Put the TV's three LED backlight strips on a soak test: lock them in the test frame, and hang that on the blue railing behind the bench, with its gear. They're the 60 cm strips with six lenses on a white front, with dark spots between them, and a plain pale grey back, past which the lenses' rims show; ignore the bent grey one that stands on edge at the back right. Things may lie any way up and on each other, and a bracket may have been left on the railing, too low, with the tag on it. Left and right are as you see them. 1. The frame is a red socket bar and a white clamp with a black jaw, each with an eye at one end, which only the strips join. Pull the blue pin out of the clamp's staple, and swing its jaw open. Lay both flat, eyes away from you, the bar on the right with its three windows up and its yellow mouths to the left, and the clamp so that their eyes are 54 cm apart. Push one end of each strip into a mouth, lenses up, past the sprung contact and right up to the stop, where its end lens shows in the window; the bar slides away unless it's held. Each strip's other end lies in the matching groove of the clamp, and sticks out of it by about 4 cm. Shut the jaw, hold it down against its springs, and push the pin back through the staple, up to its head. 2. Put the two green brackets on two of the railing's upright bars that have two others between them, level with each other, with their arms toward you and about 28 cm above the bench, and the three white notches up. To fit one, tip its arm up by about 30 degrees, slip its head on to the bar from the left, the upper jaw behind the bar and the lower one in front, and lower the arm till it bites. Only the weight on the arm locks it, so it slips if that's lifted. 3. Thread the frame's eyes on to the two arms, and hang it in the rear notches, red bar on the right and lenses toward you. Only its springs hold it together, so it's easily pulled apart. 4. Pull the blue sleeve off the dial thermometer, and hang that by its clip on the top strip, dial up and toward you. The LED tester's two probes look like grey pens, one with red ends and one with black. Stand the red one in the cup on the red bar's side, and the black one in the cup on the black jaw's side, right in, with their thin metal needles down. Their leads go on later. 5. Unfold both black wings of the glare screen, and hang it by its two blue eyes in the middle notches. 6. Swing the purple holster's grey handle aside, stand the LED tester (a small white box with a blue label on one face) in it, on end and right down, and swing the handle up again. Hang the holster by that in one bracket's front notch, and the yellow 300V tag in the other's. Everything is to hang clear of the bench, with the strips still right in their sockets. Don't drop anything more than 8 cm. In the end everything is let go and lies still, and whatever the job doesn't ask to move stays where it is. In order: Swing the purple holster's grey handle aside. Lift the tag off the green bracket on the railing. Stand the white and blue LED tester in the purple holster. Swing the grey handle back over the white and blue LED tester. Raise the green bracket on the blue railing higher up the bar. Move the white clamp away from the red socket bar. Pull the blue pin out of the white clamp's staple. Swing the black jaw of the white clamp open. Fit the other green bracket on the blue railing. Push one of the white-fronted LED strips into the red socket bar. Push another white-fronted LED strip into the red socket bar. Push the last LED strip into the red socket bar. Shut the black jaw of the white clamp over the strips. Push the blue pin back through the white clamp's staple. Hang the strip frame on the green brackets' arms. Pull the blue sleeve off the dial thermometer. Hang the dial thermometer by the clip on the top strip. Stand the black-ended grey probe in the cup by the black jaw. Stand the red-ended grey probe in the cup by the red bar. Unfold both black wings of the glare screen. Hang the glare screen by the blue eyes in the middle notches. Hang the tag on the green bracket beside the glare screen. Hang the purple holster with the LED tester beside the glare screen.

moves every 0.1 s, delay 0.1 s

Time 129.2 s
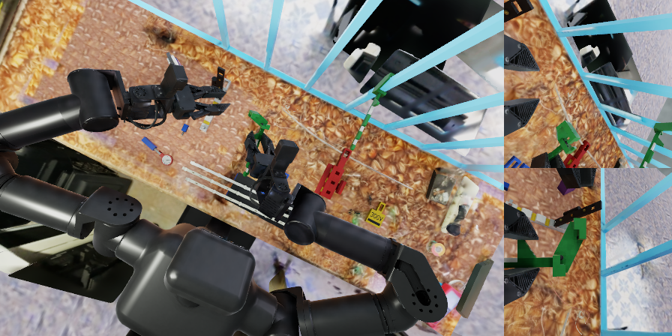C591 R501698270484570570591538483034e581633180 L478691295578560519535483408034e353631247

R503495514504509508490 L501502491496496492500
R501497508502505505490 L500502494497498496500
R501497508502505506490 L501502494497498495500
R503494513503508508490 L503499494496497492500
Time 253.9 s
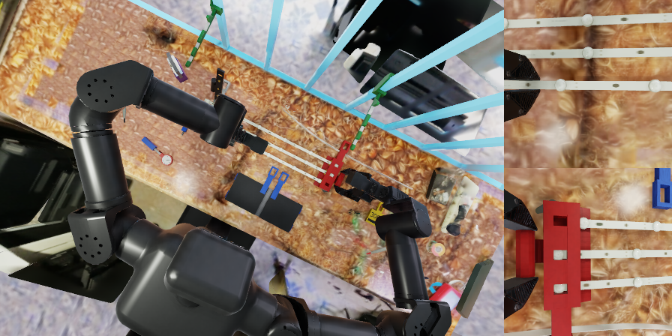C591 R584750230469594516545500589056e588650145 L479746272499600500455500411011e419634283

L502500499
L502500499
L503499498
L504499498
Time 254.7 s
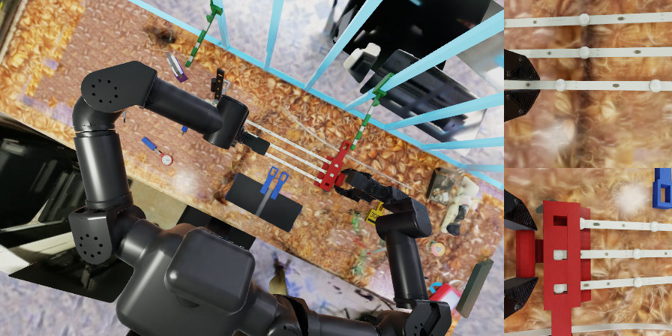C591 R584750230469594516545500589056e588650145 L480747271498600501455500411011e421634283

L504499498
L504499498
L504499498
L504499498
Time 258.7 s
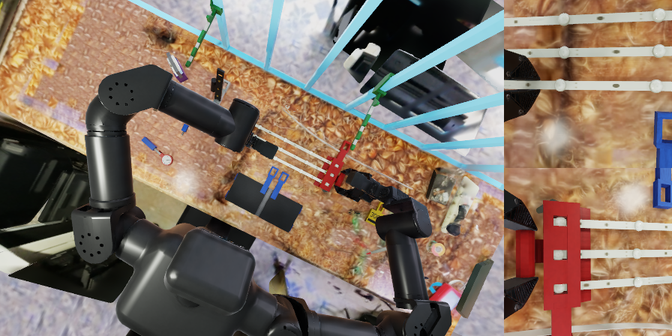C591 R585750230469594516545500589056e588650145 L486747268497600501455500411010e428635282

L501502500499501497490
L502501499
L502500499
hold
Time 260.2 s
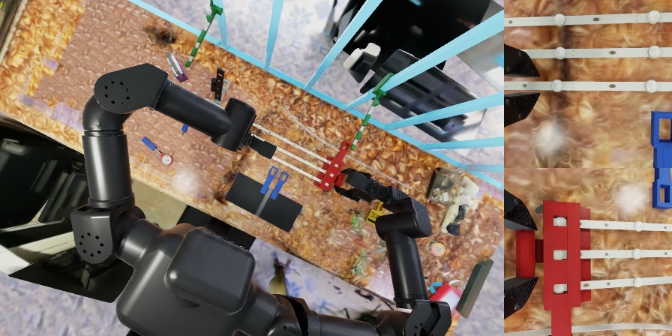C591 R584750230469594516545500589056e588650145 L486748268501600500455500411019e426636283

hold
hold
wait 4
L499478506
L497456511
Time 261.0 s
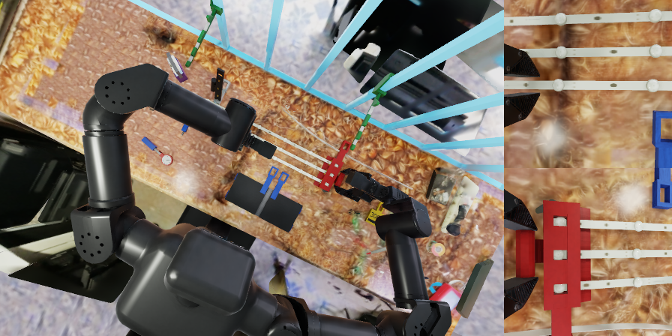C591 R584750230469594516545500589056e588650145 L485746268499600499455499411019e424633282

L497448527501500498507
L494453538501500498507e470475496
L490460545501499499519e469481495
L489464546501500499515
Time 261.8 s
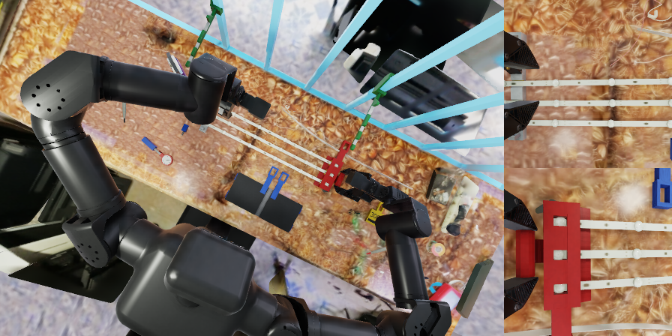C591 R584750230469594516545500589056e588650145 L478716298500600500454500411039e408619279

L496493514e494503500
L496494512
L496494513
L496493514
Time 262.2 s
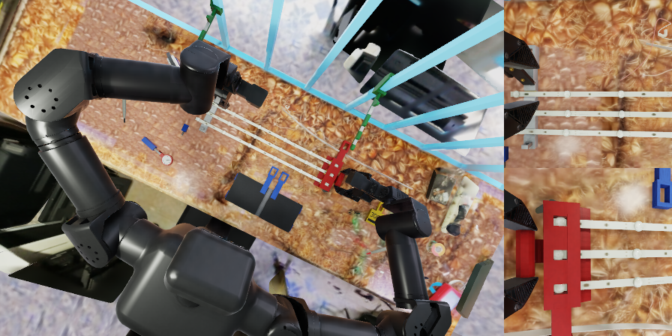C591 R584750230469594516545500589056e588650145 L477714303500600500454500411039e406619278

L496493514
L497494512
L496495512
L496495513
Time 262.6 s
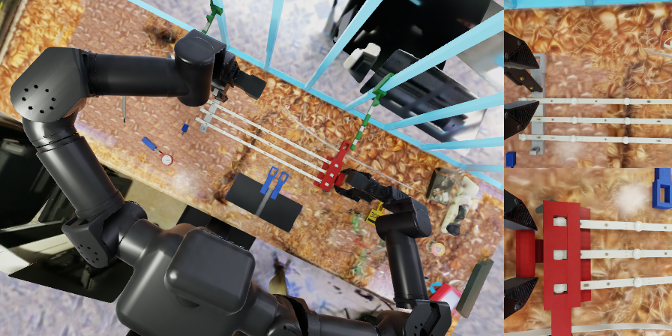C591 R584750230469594516545500589056e588650145 L476712308500600500454500411039e405618278

L495494515
L496494515
L496495515
L495495514e497505501
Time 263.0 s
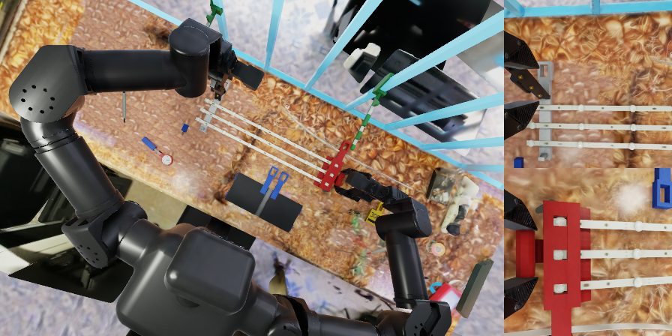C591 R584750230469594516545500589056e588650145 L474709314501600500454500411039e404618278

L495495514e497505502
L497497511
L497500512
L495503513
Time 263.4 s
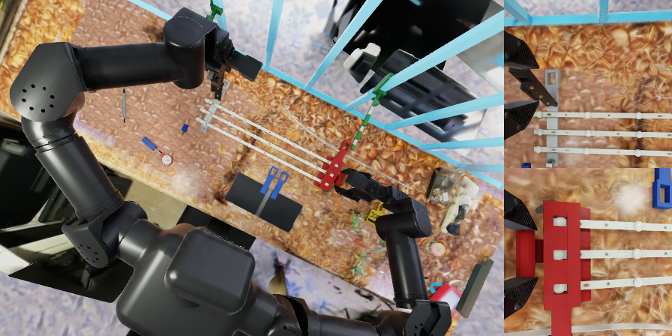C591 R584750230469594516545500589056e588650145 L473708319501600500454500411039e404619278

L494505513
L495505513
L495505514
L496504511
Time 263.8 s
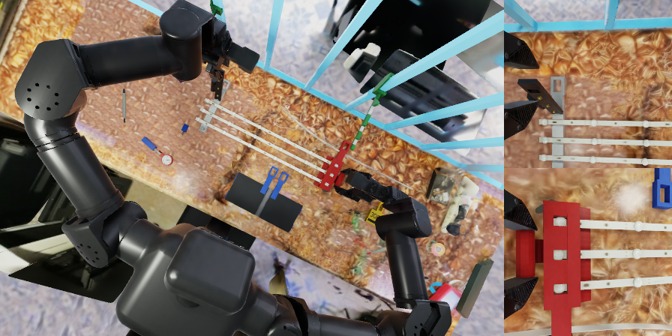C591 R584750230469594516545500589056e588650145 L471709324501600500454500411039e404620278

L496508503
L497512497
L496516494
L497511496
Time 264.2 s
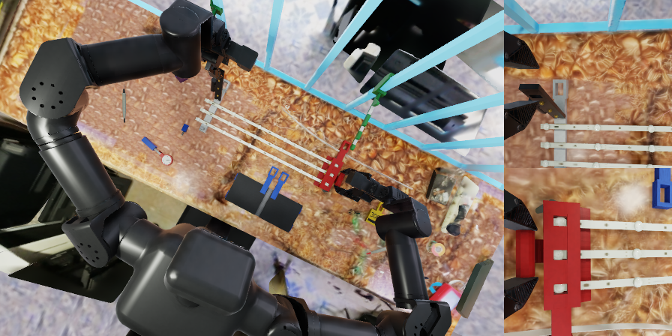C591 R584750230469594516545500589056e588650145 L471713325501600500454501411040e404622279

L495504492499500501482e492506500
L493498489500500500482e487503499
L494497485500501499486
L493496487501500499495
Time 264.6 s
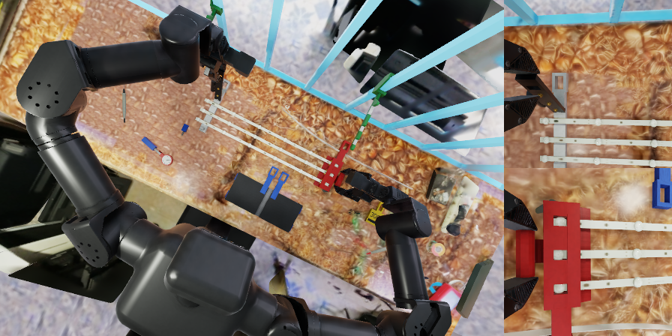C591 R584750230469594516545500589056e588650145 L468713321501600500454500411023e400623279

L493496487
L492496487
L494497490
L494498490502500499500
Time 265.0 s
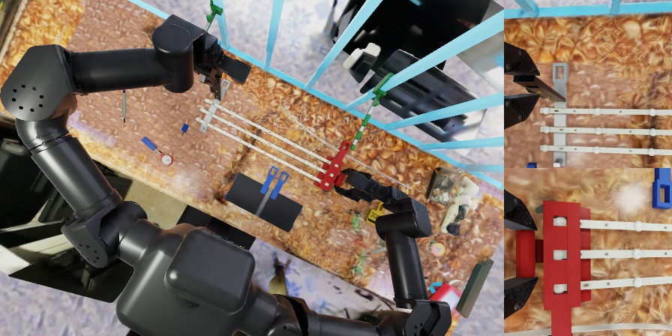C591 R584750230469594516545500589056e588650145 L466712317501600501454501411022e395623277

L494499488504500498500
L493500486504501498500
L493500486504501498500
L492500486504500498500e480508495
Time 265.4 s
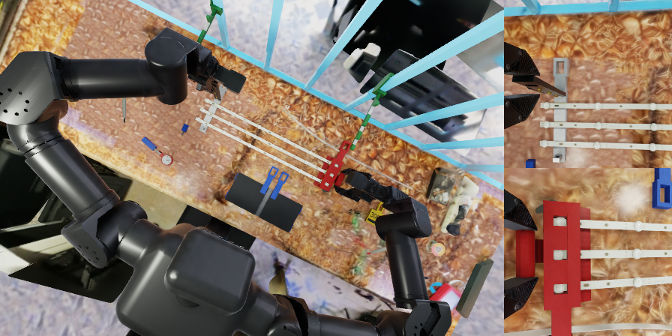C591 R584750230469594516545500589056e588650145 L463712312504600507454508412022e390623275

L493499486504500497500e481510495
L494502486506500496500
L493503486507500496500
L494503485507501496500
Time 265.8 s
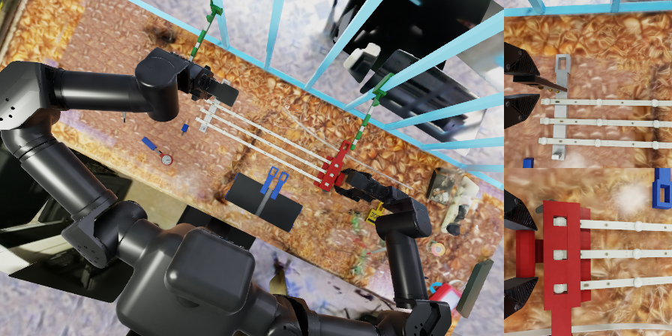C591 R584750230469594516545500589056e588650145 L461713307508598516455518412022e382627273

L494503486508501495500
L494503485508501495500
L494504485508500495500
L494504485508500496500
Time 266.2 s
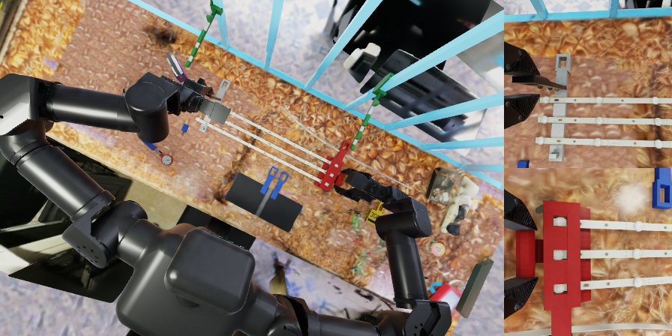C591 R584750230469594516545500589056e588650145 L458714303515595528457532416022e375631270

L493505484507501496500
L494506486508501495506
L494508487508500495506
L494511485508500496500
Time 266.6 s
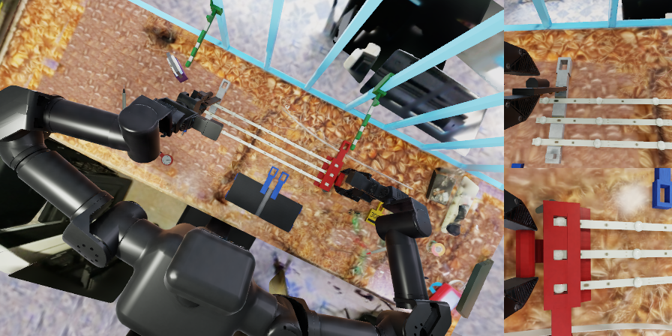C591 R584750230469594516545500589056e588650145 L456715298521589540459545421026e370636267

L495509488506500497500
L495510487506501496500
L495509488508500495500
L493512485508500496500
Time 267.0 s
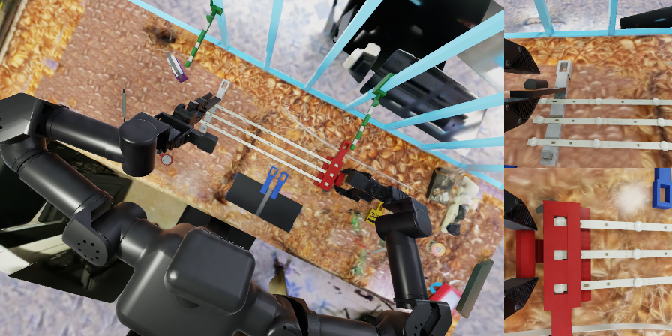C591 R584750230469594516545500589056e588650145 L454718295526582551463557427028e367641265

L495509488506501497500
L494511487505500497508
L494511489507500496508e499506499
L494514487507500496506
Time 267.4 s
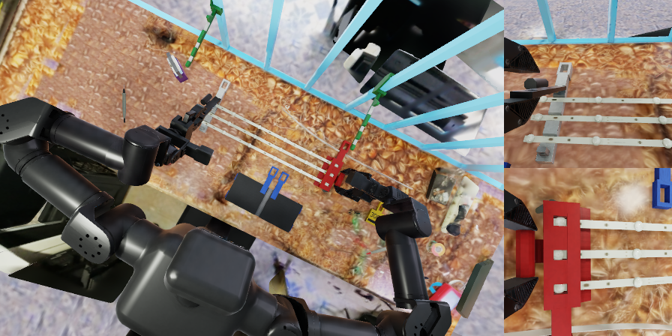C591 R584750230469594516545500589056e588650145 L452721291531574560466568435033e366646265

L495512487507500497500
L495513487506501497500
L495514488506501496500e500511500
L492516484506500496500
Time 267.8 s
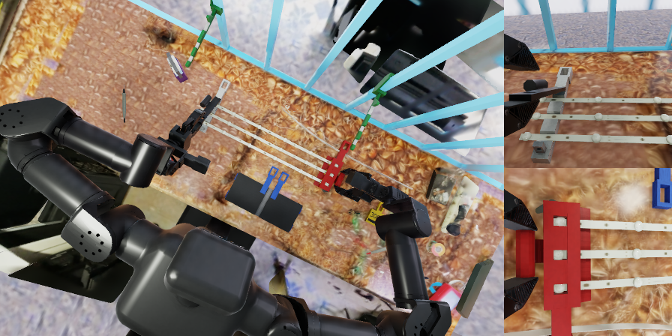C591 R584750230469594516545500589056e588650145 L451725288536563568471577444035e367649265

L493514487506500497500
L494517487504500498500
L494518488504500498500
L495518489503500499500
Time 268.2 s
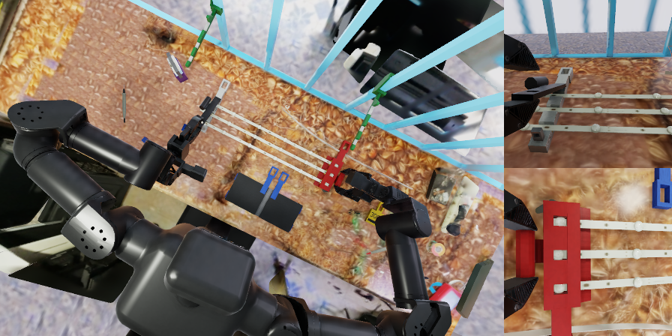C591 R584750230469594516545500589056e588650145 L449728285539553575476585452035e368653266

L495518489503500499500
L496515491503500498500
L495516490
L495515490500500500500
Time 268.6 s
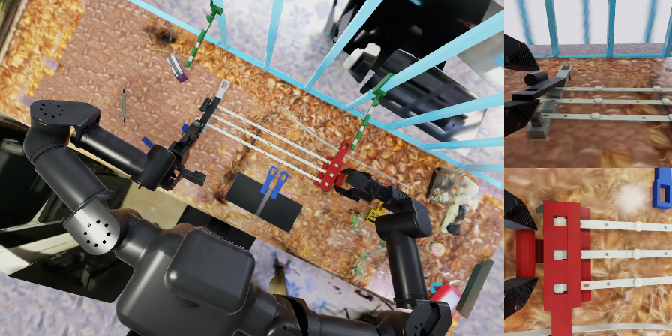C591 R584750230469594516545500589056e588650145 L448734282540549577478587456035e371658267

L496514491501500500500
L496514491501500500500
L496513492e498513495
L494489487e485505487
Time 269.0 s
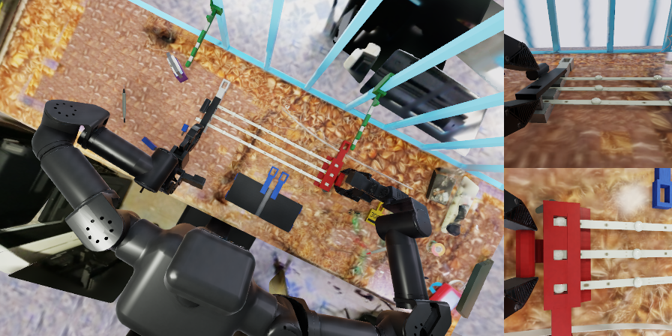C591 R584750230469594516545500589056e588650145 L447738280541547578478588459035e371661267

L488466480
L494473486
L499490496
L499499500
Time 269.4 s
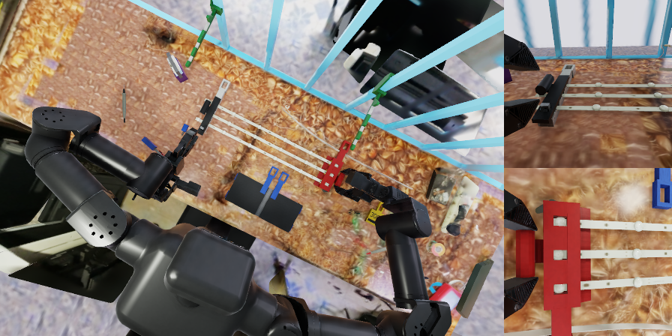C591 R584750230469594516545500589056e588650145 L444730275541547578478588458035e367661263

L499500499
hold
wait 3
L501499501495497494500
L501497502490494489500
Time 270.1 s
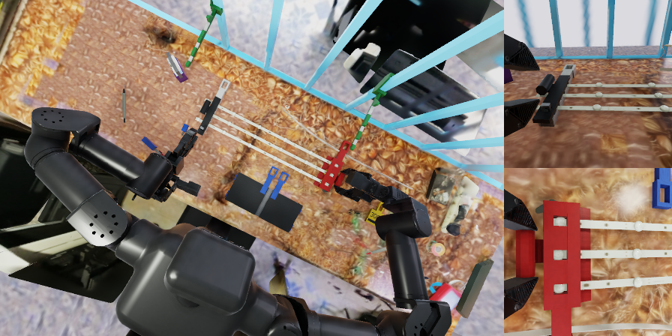C591 R584750230469594516545500589056e588650145 L445730275541549577481587455035e363660259

L501495505489494487500
L503496508489495485500
L505498508490499487500
L502501505491501490500
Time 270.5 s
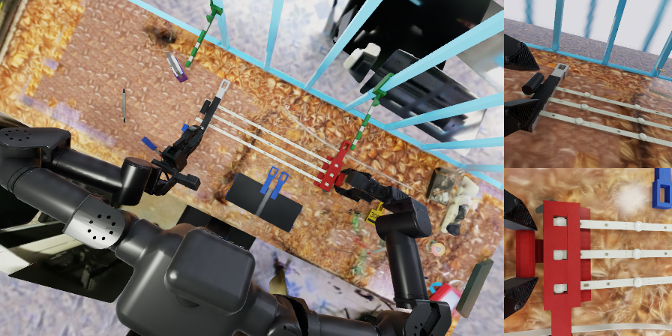C591 R584750230469594516545500589056e588650145 L449728277549551571501581441035e351653246

L501502506493500492500
L505499507495502493500
L510496507496505492500
L510496507496506492500
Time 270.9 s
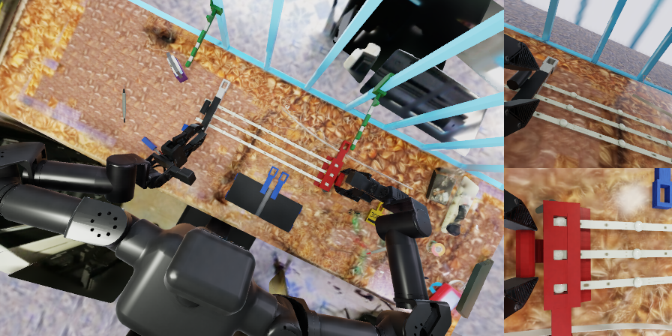C591 R584750230469594516545500589056e588650145 L453728278557551564507575434035e346647235

L504499506498504495500e499491496
L505496504498507494500e498489495
L510495499496513492500
L506494502497515493500
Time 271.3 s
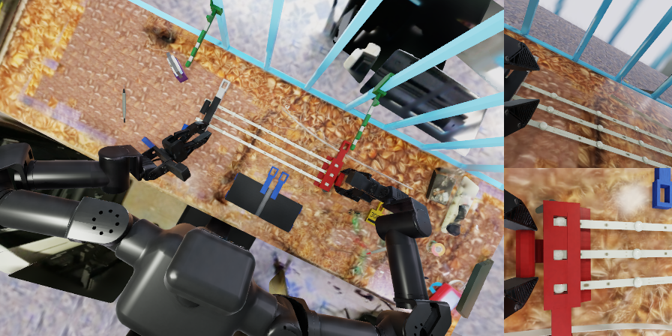C591 R584750230469594516545500589056e588650145 L458725278572546552507570429035e345643232

L505494502499516495500
L504494500501517496500
L504494499501517497500
L502496498502518499500
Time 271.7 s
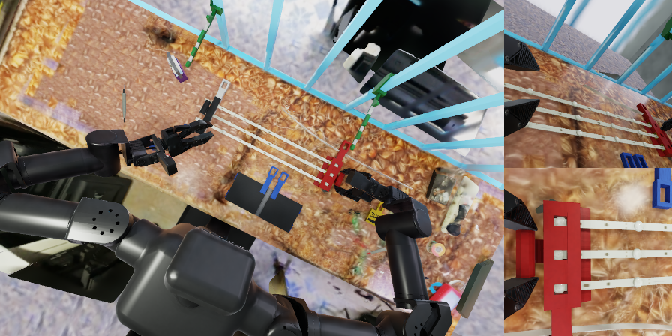C591 R584750230469594516545500589056e588650145 L461722277586541531493568427035e345642232

L502496496503519500500
L500498496504518501500
L500499496505518502500
L497501495506517504500
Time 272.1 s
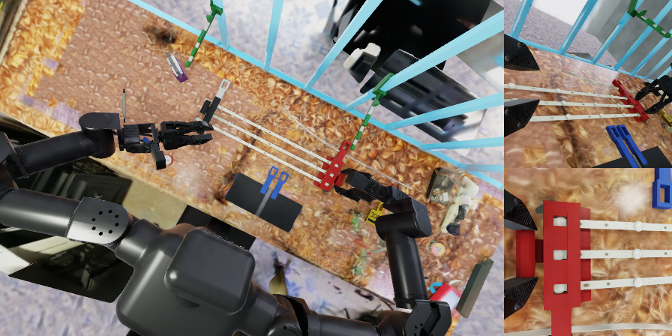C591 R584750230469594516545500589056e588650145 L461721274590541511476571433035e346644235

L496502496506517505500
L495503495506517505500e507502516
L495504497507517505500
L492509494507516508500
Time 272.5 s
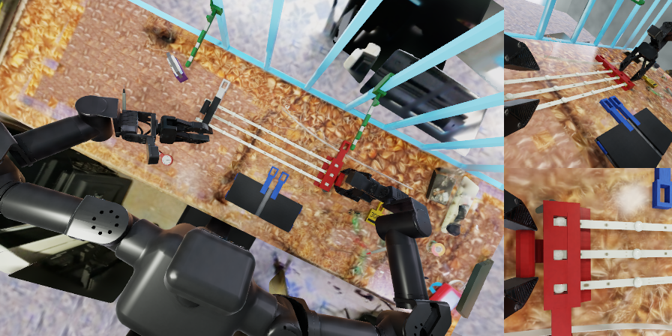C591 R584750230469594516545500589056e588650145 L460722271588547492456574448035e348645240

L491509496507515508500
L490507498507514508500
L489508501507513508500
L493504501506509505500
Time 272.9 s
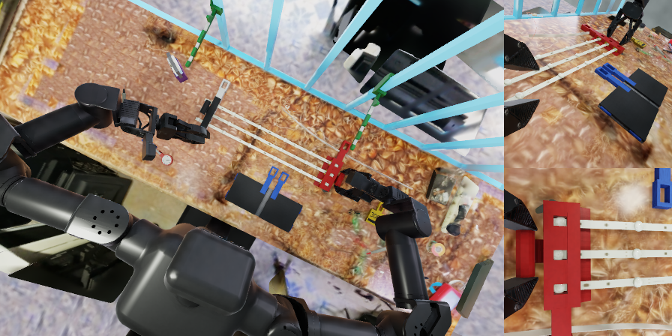C591 R584750230469594516545500589056e588650145 L455726269578559479438571466035e350646244

L492505503505507504500
L489507502505508506500
L488508503505509507500
L492504502504506504500
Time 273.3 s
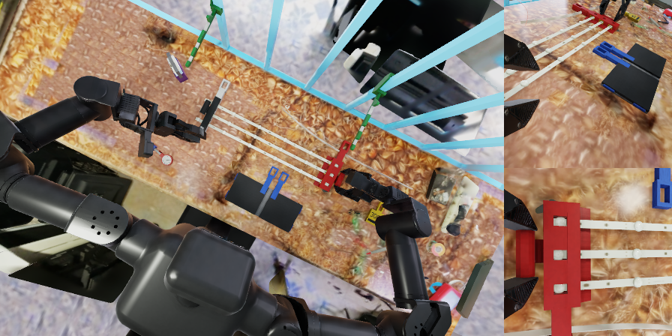C591 R584750230469594516545500589056e588650145 L450729269569567474428567481035e351647247

L492504503504505504500
L489506503505507506500
L488507505506508507500
L492505504504506504500
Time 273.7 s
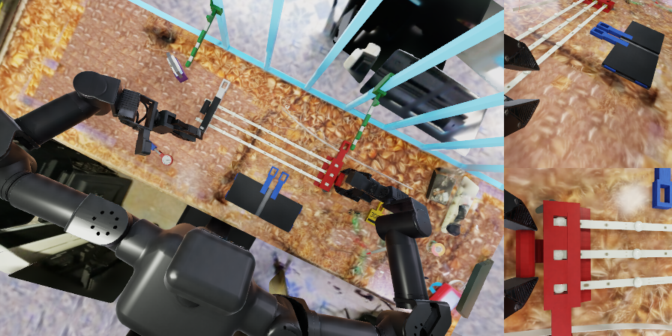C591 R584750230469594516545500589056e588650145 L446732270561574473422562492035e352647248

L492505504504505504500
L489506505506506506500
L488506505506507507500
L492504503504505505500
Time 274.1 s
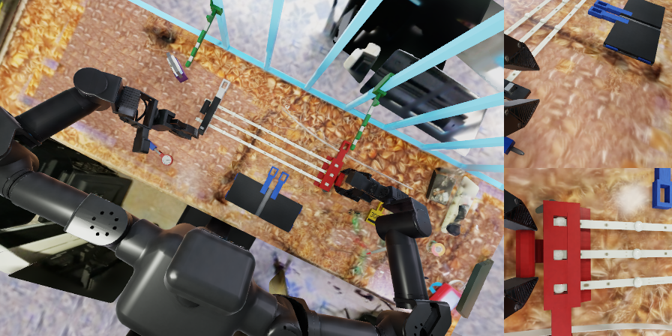C591 R584750230469594516545500589056e588650145 L442734272554580473417556501035e353648249

L492505504505505506500
L489506505506507507500
L491505505506507507500
L494504504504504505500
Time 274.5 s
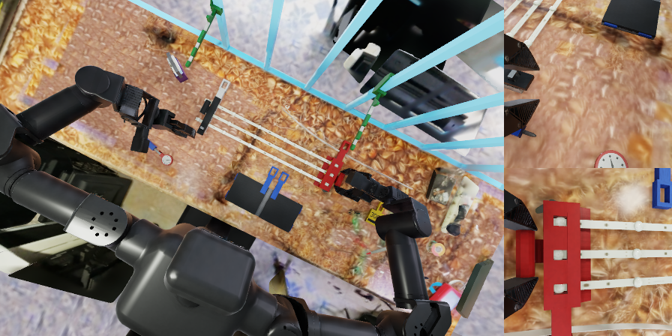C591 R584750230469594516545500589056e588650145 L438737273544586475413548512035e354648250

L494503503504504505500
L492504504505505506500
L494504504506505506500
L494503504505505506500
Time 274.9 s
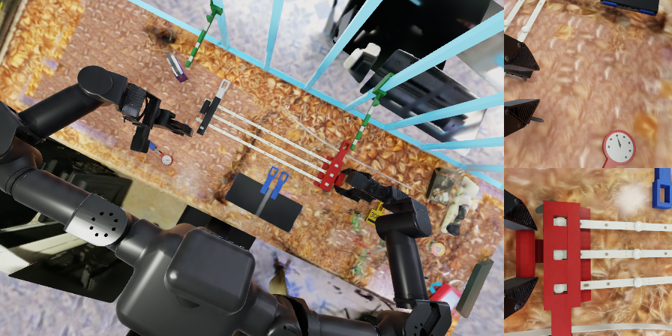C591 R584750230469594516545500589056e588650145 L434739275534592479410538521035e354648252

L497501502503503503500
L498502502503503503500
L495503503504503505500
L496503504504504505500
